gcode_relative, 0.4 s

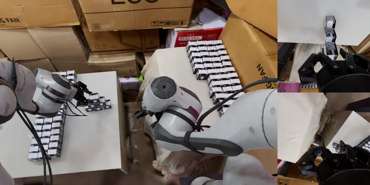R 353 -83 348, 16 8 -98, -48 88 -1, 57. L 526 216 158, 5 -50 -87, 100 9 0, 59. Camera 71 -22 1136, 43 -4 -90, -8 -100 0

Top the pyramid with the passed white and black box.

T1 G91 G1 X0.0 Y0.0 Z0.0 A0.0 B0.0 C0.0 S57.3
T2 G91 G1 X-3.4 Y41.5 Z82.5 A0.0 B0.0 C0.0 S60.0
